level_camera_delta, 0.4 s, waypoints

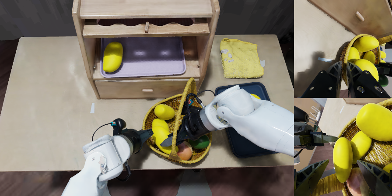R 85 768 185, -69 70 -21, 52 67 53, 76. L 1 792 210, 41 79 45, 79 -56 24, 11. Camera 870, 1 91 41, 100 -1 0

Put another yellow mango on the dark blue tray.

R491512497500499500461 L499500500501500501489
